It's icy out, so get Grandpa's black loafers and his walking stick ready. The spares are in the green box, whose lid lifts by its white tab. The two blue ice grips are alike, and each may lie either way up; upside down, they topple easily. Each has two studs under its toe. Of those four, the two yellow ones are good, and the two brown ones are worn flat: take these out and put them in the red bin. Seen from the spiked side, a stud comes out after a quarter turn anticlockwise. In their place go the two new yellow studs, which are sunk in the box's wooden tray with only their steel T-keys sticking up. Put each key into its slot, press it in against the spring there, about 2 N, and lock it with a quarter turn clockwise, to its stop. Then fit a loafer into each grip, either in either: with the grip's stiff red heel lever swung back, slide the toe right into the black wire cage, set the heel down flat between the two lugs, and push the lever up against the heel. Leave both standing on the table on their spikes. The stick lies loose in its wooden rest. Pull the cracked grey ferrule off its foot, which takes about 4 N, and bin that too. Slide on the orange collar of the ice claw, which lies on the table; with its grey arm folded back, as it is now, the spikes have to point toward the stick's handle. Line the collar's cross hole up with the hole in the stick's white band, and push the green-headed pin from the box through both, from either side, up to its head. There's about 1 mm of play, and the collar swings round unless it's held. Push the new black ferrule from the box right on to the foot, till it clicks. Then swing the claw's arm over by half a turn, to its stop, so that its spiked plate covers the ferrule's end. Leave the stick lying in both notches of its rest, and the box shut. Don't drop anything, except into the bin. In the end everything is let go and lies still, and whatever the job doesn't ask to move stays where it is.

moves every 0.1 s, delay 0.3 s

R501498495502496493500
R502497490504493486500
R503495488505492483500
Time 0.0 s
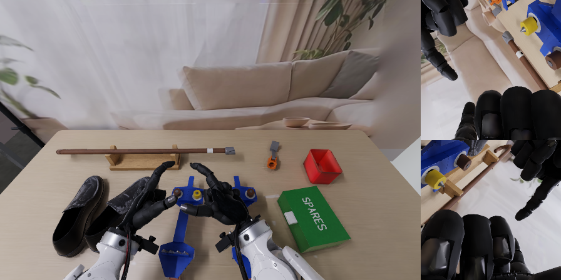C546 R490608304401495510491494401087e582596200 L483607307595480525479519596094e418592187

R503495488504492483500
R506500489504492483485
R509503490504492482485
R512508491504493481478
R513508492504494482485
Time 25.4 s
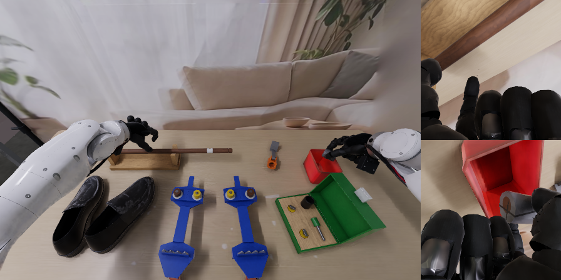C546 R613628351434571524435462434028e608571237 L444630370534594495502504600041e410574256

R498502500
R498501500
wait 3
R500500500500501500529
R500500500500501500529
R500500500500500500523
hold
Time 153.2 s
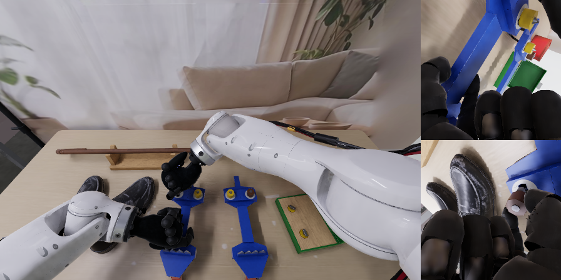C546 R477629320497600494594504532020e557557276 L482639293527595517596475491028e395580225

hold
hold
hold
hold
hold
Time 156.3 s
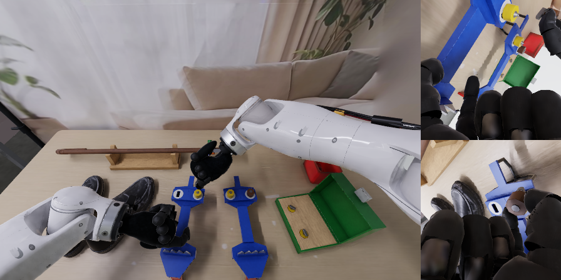C546 R503622326506600505596493528020e580547274 L479630291527595517596474490039e390576223

R539500510505502496490 L490491501500501502500
R525499505503501498490e513489496 L493494500
R523499504502501498490e512489496 L490495503501501501508
R531500507504502496490 L485497504502501501508
R540501510504503496490 L481498507502501502505
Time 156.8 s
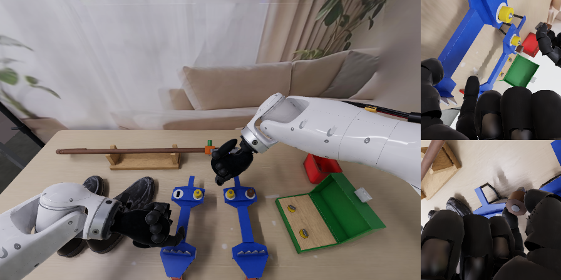C546 R516622329510599511596488525020e588545271 L476627291525595517597476490039e388573222

R525500506503501498490 L487499505
R524499505503501498490 L487500506501501502506
R530499506504501497490 L484501506502502502506
R539500509504503496490 L480502508502502503500
R525500506502502498490 L487501505
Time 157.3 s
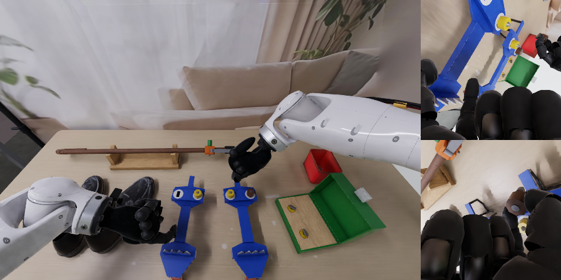C546 R530621332515597517596482523020e595541268 L470625293524595519597478487049e386570223

R524500505503501498490 L487501505501501502506
R531499507504501497490 L484501505501502502506
R539499509504503497490 L480502508501501503500
R525499506503502498490 L487501506
R526500506503502497490 L487501505501501502506
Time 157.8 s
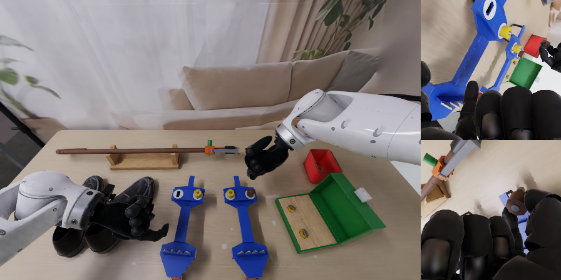C546 R543621335519596522595476519020e600539265 L463626295522595520597482483055e385568224

R531500507504502497490 L484501505502502502506
R539500509504503497490 L481502507502502503500
R527500506502502498490 L487501505
R526499506503502498490 L487501505501501502506
R532499507504501497490 L484501506501501502506
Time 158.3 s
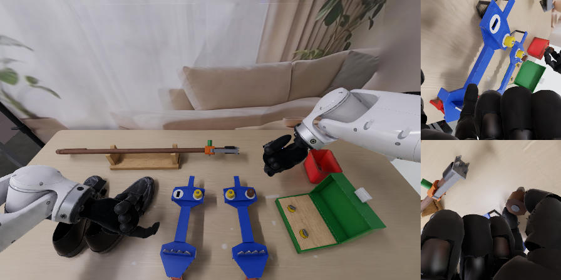C546 R560621338525593528594470514020e605537261 L455626298519596522597486480061e384566226

R540500509504503496490 L481501507501501502500e496490506
R526500506502502497490 L487501505e496490505
R526500505503502498490 L486501504501501502505
R532499507504502497490 L484501505501502503505
R541500509504503496490 L480501507502502503500
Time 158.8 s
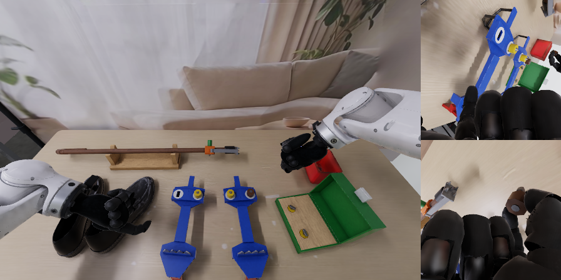C546 R572621341529590532593466511020e608536258 L449626301517596524597488478066e383564227

R526499506503502498490 L487501505
R527500505503502498490 L487502505501501502506
R533500507504502497490 L484501505501502502506e498491507
R541500508504503496490 L482500507501501502500e497490508
R527501504502502497490 L486501505
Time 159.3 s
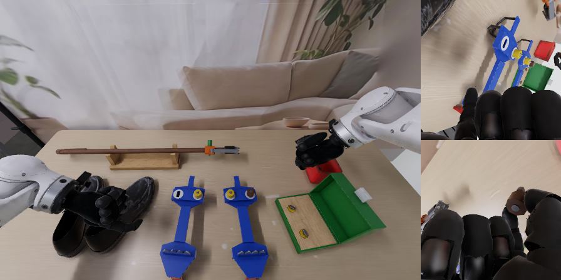C546 R585620344534587537592462507020e609536256 L443627303515596526596492475072e382561229

R527501504502502498490 L487501505501501502506
R529501505503502498490 L485501505501502502506
R533501506503503497490 L486501506501501502500
R527501504502502497490 L489501505501501502500e498492506
R517501502 L493501502e498491505
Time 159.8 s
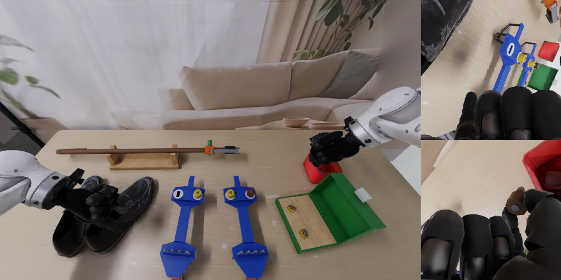C546 R599620348538583541590457502020e610536255 L436627306512595527596495472079e382559231

R510506501501501499490 L490500503501501502505
R508510501 L490500504501501501505
R508511501 L490500504
R506508501 L492501503500500501500
R505507500501501499490 L493501502
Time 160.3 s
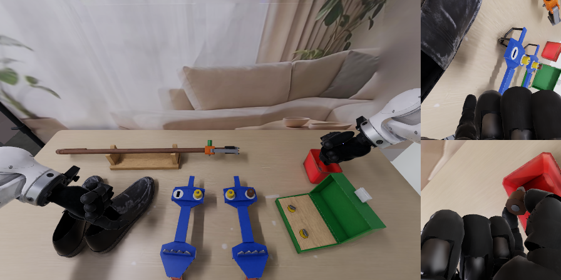C546 R608621349541580543589455499020e610537255 L431627308511595528595498470084e381557234

R505507500 L494501502501501501500e498492504
R505507500 L494501502e498491505
R506507500 L492501502
R504504500 L494500502
R502502500 L498500501
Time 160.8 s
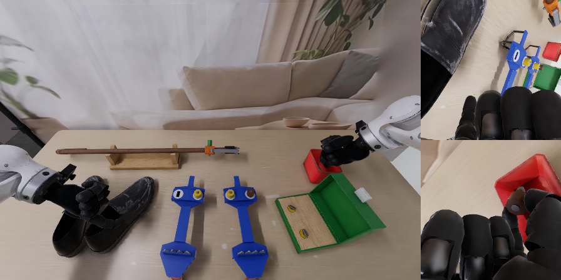C546 R611625350542579544589454498020e608539256 L428628309510595529595499469085e381555235

hold
hold
hold
hold
hold
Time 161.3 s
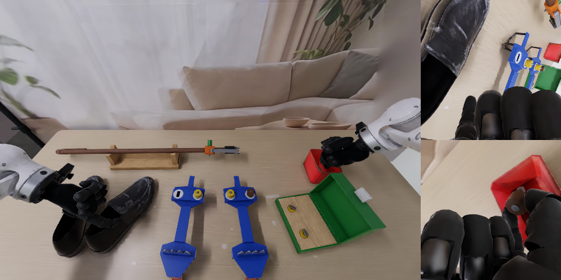C546 R612626350543579543589454497020e608540257 L427628309510595529595500469085e382555236

hold
R500500500500500500522 L501510502
R500500500500500500522 L502519504500499501500
R500500500500500500516 L503518504
L502515503
L502513503500499500500
L501512503e502499506
L501511502e501497506
L500509502500499501500
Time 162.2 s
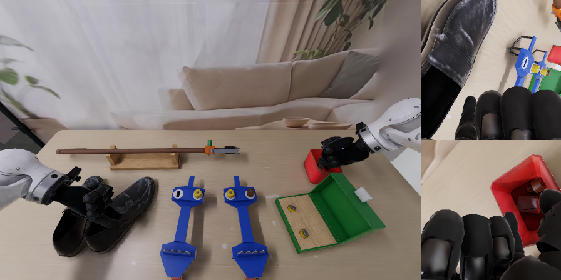C546 R612626350543579543589454497036e608540257 L428635312509595530596500470085e384558238

L501505502
L501504502
L500506502
L500508502
L500505501
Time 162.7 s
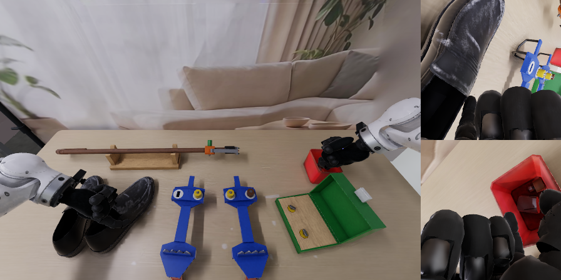C546 R612626350543579543589454497036e608540257 L428639312508595530596501471085e385558241

L500502500500500500460e500496503
L500501499500500500460e499495502
L497501501500499501460
L498500500500499500460
L498500500500499500460
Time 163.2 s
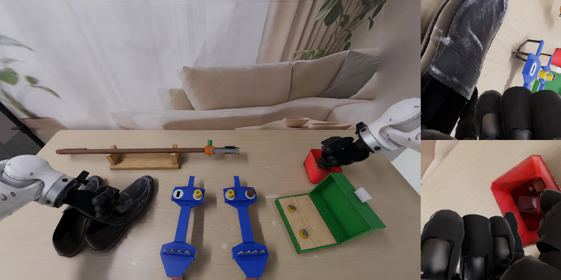C546 R612626350543579543589454497036e608540257 L429641313509595530596500471065e386559242

hold
hold
hold
hold
R499485499 L501497500500498500490
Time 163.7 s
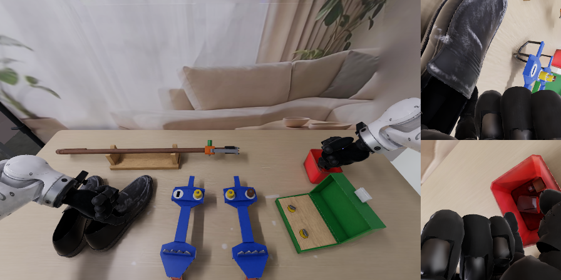C546 R612626350543579543589454497036e608539256 L429641313508595530596500472065e385558242

R498470499 L501493501500496500490
R498461500 L503490501500496500490
R498475499 L504492501
R486492492498496502493 L505495501501495499490
R474503485496494503493 L505497502501492499490
R467505482495493503500 L505497501500491499490
R478503488497495502500 L504498501500494499490
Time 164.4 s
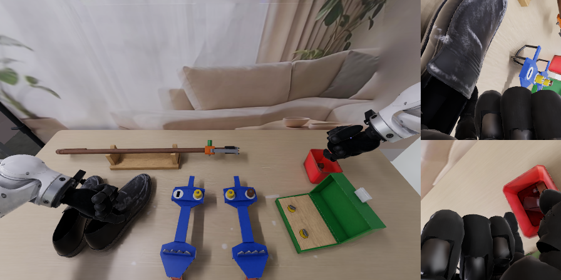C546 R610614349542580544589454498036e611535254 L429638313506595530598501478065e384556239

R479503488497495502492 L504498501500495500490
R475504484496494503492 L505498502500492500490
R468505481495493503500 L506497502501491499490
R479503487496496502500 L505498500501495499490
R479502485496496502500 L505498500500495499490
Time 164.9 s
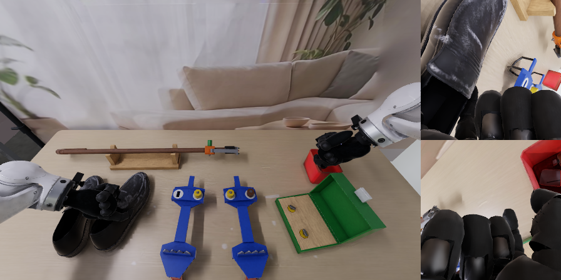C546 R597616343533584542591459510025e613534252 L430638314501595530600501492065e381555236

R474503481496494503500 L505498502500492499490
R469503478495493504500 L505498502500491499490
R480502485496495502500 L505498500500495500490
R481501484496495502500 L505498501501495500490
R476500479496494502500 L505497503501492499490
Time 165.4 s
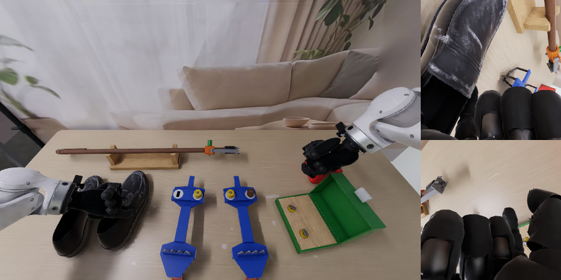C546 R582618334524589539591466523024e613534251 L431638315497595530600501508065e380554232

R471500475495494503500 L506498501500491499490
R481500482496496502500 L505498500500495499490
R482500482496495502500 L505498501500495499490
R479499477496494503500 L505497503501492500490
R474499473495494503500 L506497502501491500490
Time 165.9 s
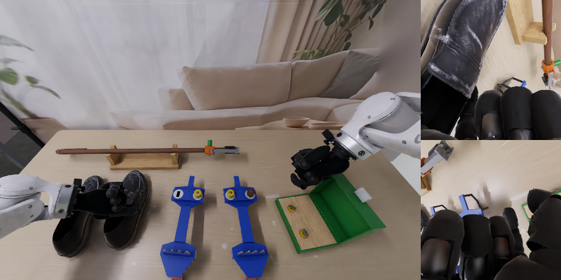C546 R571618325517593534590472534024e614533250 L433638315493595530598501520065e378553229

R483499481496496502500e500494501 L506498500500495499490
R484499480496495502500e500493501 L505498501500494499490
R483499474495494501500 L505498503501492499490
R478499468493494502500 L507498502501492499490
R486499479495496502500 L505498501500495499490
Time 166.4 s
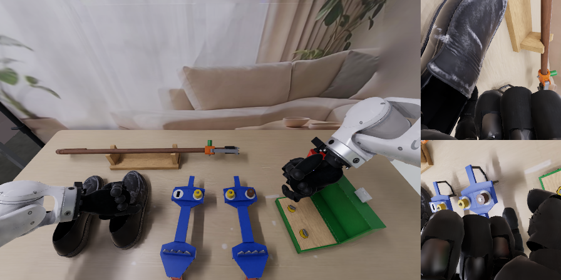C546 R561617315510595529588478543024e614532250 L434638316488595529594501533065e378552228

R489501477495497501500 L504499501500496500490
R489502470493497501500 L503501502501496500490
R487503463491496501500 L505502501501497499490
R492502477494497501500 L505501501
R506510482493502499500 L505501501500499499490
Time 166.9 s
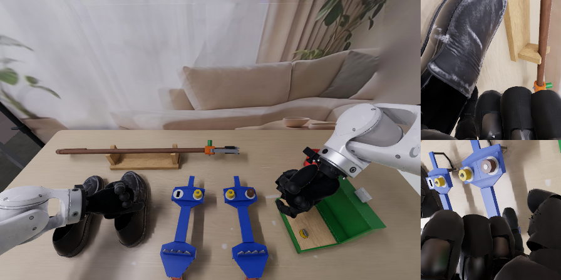C546 R553617302505598519584486552024e615532249 L435639316485595528590502543065e378552227

R519519483490506496500 L504502502500498499490
R524522481489507495500e501500499 L504503502
R525523489491507496500e499500501 L504502501
R528525496494508495500 L502500501
R528525499494509495500
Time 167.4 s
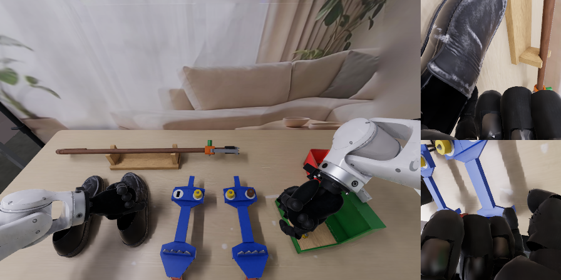C546 R556623291507600504586492550024e616533248 L436640316485595527589501546065e378553227

R520517498496506496500
R516515499497505497500
R514515500497504498500
R514515500497504497500
R511511499498504498500
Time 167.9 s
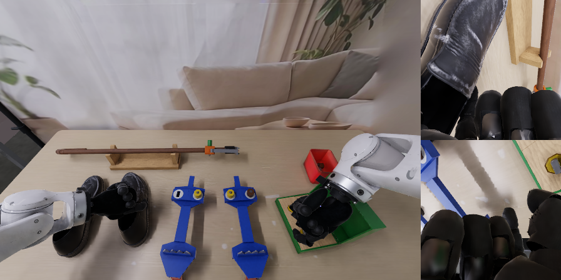C546 R567632290513599494591490541024e615535249 L436641316485595527589501546065e378554227

R509509499499503498500
R508508499499502499500e497497505
R507507499499502499500e496496506
R509506500499502498500
R508506500
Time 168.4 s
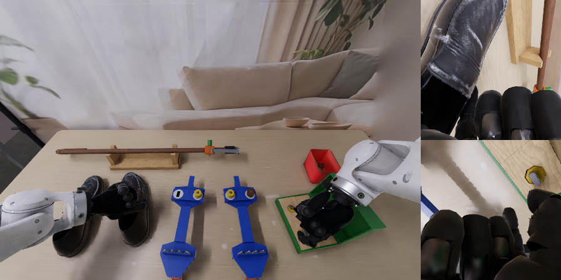C546 R571637290515598490593490536024e614536250 L436641316485595527589501546065e378554227

R506506500499501499500
R504504499
R502502499
hold
hold
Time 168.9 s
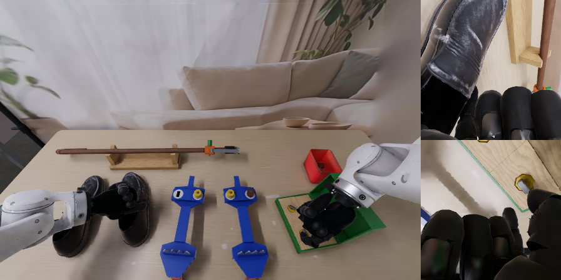C546 R574640291517598489593488534024e613536251 L436641316485595527589501546065e378554227

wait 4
R500507500500501499500 L500500500500499500525
R500512501 L500500500500499500525
R500513500 L500500500500500500520
R501511500 L499502499
R501507501 L499502499
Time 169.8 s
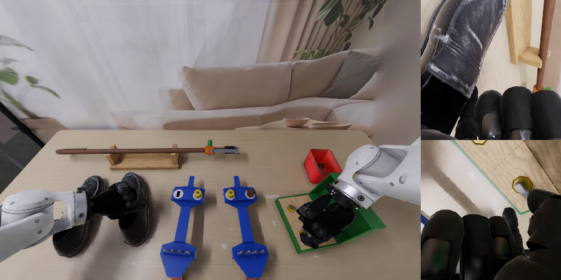C546 R575642290517598488593487533023e613537252 L436640317485595528588500547082e378554227

R501506501 L500502499
R500506500
R501507500
R500504501
R500503501500500499488e496498505
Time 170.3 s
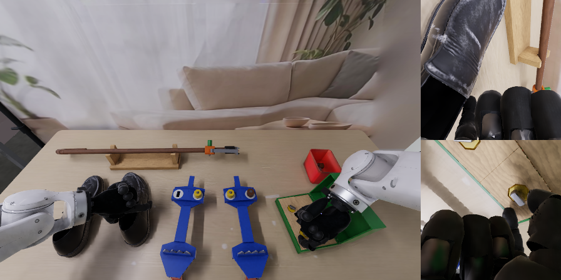C546 R575647290518598488593487533023e611539253 L436640317485595527588500547085e378554227

R501503501500500499488e496497505
R503503502501500499493
R502502501
R501502500500500500492
R501501500500500500493
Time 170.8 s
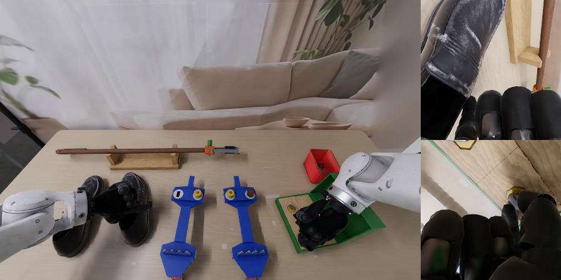C546 R575648290518598488593487533011e610540255 L436641317485595527588500547085e378554227

hold
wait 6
R501494500 L502486496
R501487500 L504473492
R500481501 L507465493499499500500
R499480500 L509465494497497500500
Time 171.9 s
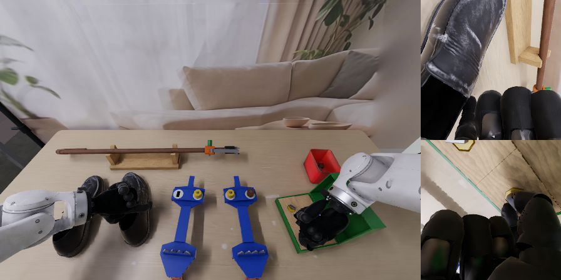C546 R575648290518598488594487533007e611539254 L436640316485595526588501547085e378552226

R494473501503500500497 L510471498494495500495
R489467502506500500497 L510478501491493500495
R490475502505500500497 L507485504495496500500
R480484504510499500497 L508487505495496500495
R470488506516499499497 L507490503491493500495
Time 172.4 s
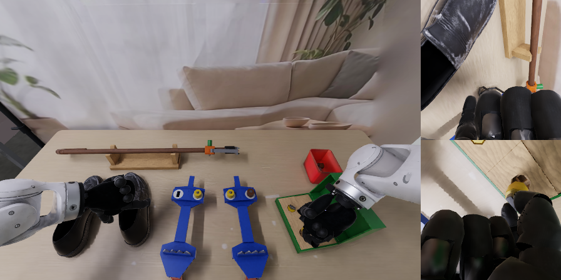C546 R574637290519598492594485532007e614534250 L439627312482597514584508554082e376547225

R475489502511499501497 L508490504495496499500
R475489501512499501497 L507491505495496500500
R471489506517499499497 L507492503491493500500
R475489502511498500497 L507491506495496500500
R475489502511499500497 L505492506495496500491
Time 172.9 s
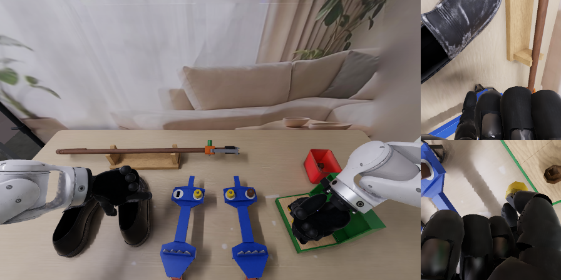C546 R565632293521597512593476528007e619530242 L442623313481598500579515560077e377549228

R471488506517500499497 L506492504491493500491
R476490501511498501497 L505492505495495500500
R475491500511498501497 L506492506496495500500
R471489506517500499497 L506493504491493500500
R475491500511499500497 L506492505494496499500
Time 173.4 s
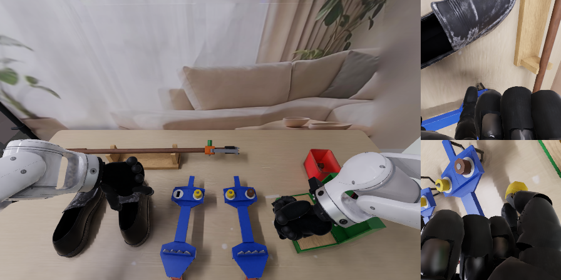C546 R551627296522591535592469523007e621530238 L445620314481597486573524564067e380553234

R475491499511498500497 L504491507495495500491
R470489506517499499497 L505492504492493500491
R474492500511498500497 L506493505495496500500
R474492499511498500497 L505494505494495500500
R470489505516499499497 L506493503491493500500
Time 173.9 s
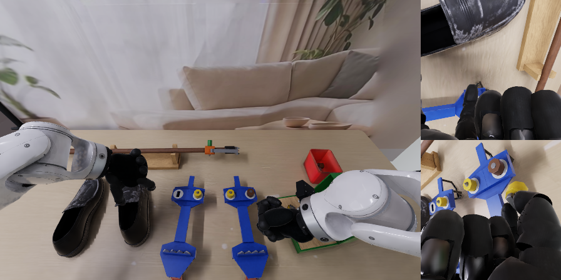C546 R540623300525577558591461513007e620532240 L448618315483594470565534568059e383555240

R475492500510498500497 L505493505495495500500
R476493500511498500497 L505493505494495500492
R471490506517499499497 L506493503491493500492
R475493499510498500497 L505494505495495500500
R476494500510498500497 L505493505494495500495
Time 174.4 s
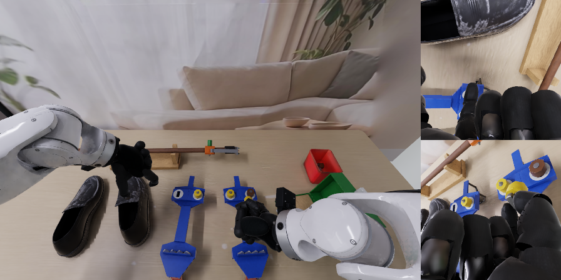C546 R529619302526562574590458504007e615535248 L450616316485589456559543568054e388556246

R472490506517500499497 L507492503490493500495
R476494501511499499497e484519515 L506493505495495500500
R477495501511499499497e483520513 L506492506495495500495
R472490507517500499497 L507491504491493501495
R477494502511499499497 L507492505494495500500
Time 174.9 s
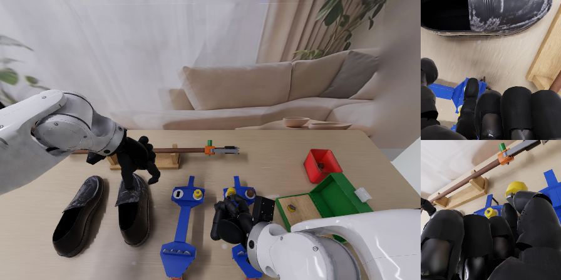C546 R516615304525543587590456496006e607542257 L453613317490582444552552568046e392556253

R478495503510499499497 L507492506494495500500
R472490508516500499497 L509490505491493500500
R477494503511499500497 L508491505494495500500
R478495503511499499497 L508490505494495500500
R473490508517500498497 L511488505491493500500
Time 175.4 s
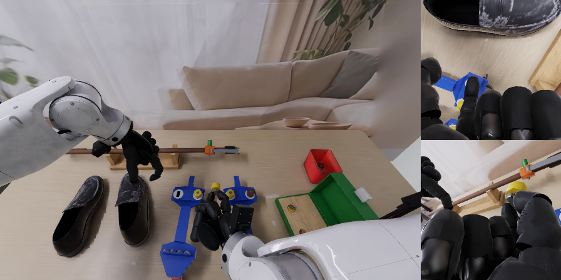C546 R503611307525518595589457484006e596551264 L456609318496573432544563564041e398555259

R478495504511499499497 L509490506494495500500
R479495505511500499497 L511488506494495500500e510485514
R472491507517500499497 L515484506491493500500e514481518
R478495503512499499497 L510487507495495501500
R483497504510500498497 L509488507495495501500
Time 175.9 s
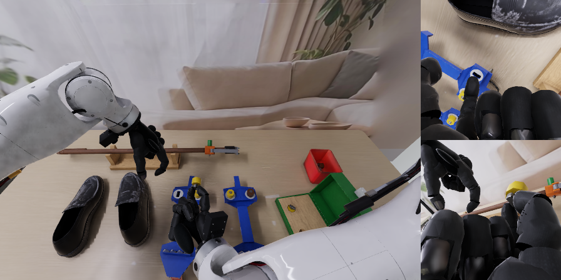C546 R493607310525497597588459476006e583560268 L461605319503563422538571559041e404553266

R480494506512500498497 L512486506493495500500
R478494505512500499497 L515485507494495500500e515482514
R489497504507500499497 L508490505497497500500e506481509
R491498503506500499497 L503493505498498501500
R490497503507500499497 L505493504497497500500
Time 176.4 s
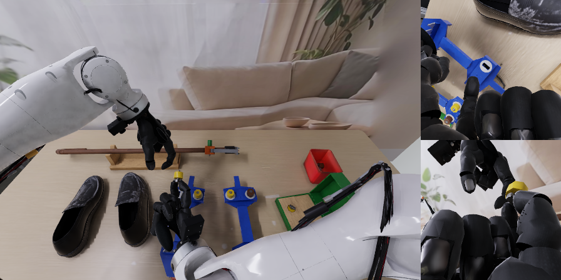C546 R482604312524476594588464469006e571565270 L467599322509554416533578554041e410548272

R489497502506500499497e483499503 L507492504496497500500
R492498502505500499497e485497504 L506493503497498500500e506486506
R492497502505500499497 L505494503498498500500e504484505
R493498503504500499497 L502495504499498502500
R493498502504500499497 L504494503498498500500
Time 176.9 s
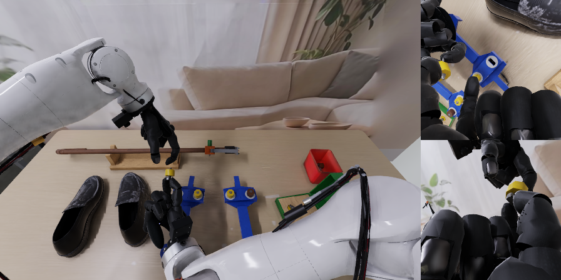C546 R476602313523465591588467465006e564567270 L471595323513548413531581549041e415543275

R493497502504500500497 L505494502498498500500
R495499501 L503496502e502489502
L502497501e500490501
Re497496502 L498499502
Re498496503
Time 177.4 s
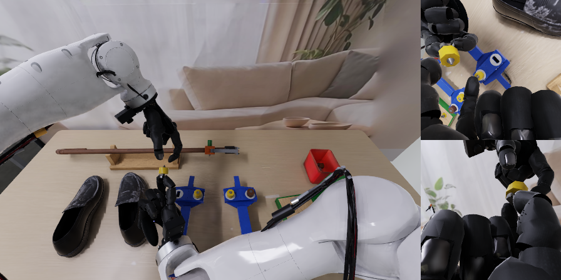C546 R473601314523459588587469463006e559567271 L473593324515545412528583548041e417539277

R500498501
hold
hold
hold
hold
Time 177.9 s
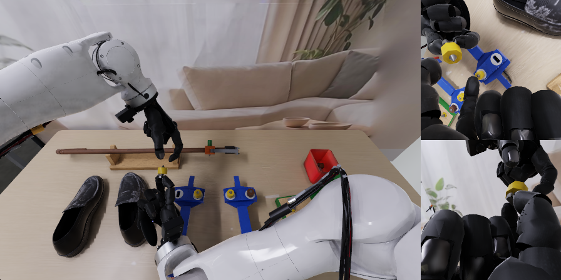C546 R473601314523459588587469463006e558567271 L472593324514546412528583548041e417537277

hold
hold
L501503494498500500500
L503506489497501501500
L503508486497502502500
L503506488497501502500
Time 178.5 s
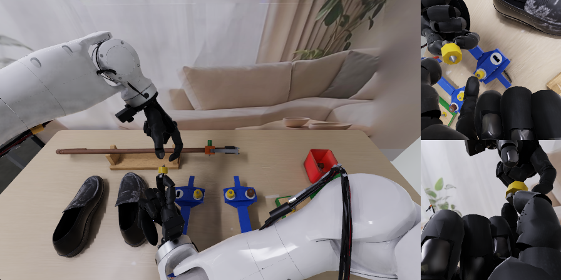C546 R473601314523459588587469462006e559566271 L472593324515546412528583548041e417537277

L501505491e498492500
L501504493498501501500e499489501
L498504494
L500503493
L501503492
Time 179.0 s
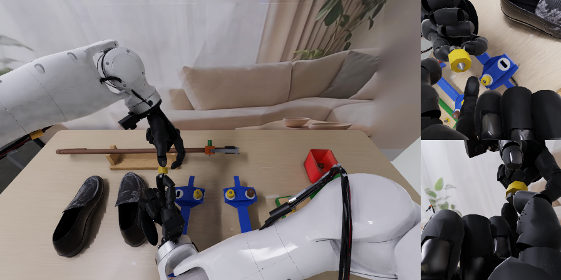C546 R473601314523459588587469462006e559566271 L474596319513542410526586544041e416537277

L501503494
L501503496500501500461e499494500
L500502498500500500461e500494501
L498501500500500501484
L499501500500500501484
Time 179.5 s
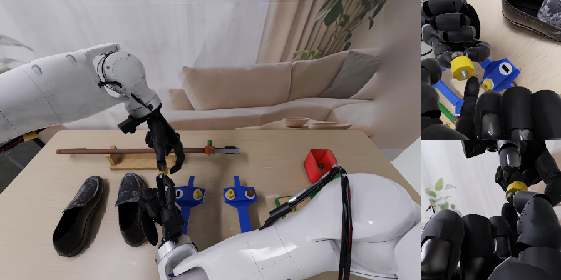C546 R473601314523459588587469463006e558566271 L474597317512542410527586544020e414535276

L499501500500500501484
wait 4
R500500500501500500520
R500500500501500500520
R500500500500500500513
R501502502 L502499498
R501502502 L502499498
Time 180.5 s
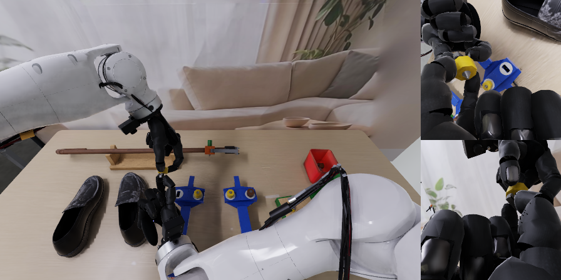C546 R473601313523459588588469463018e558566271 L474597317512543410525586544019e414534276

hold
hold
hold
hold
hold
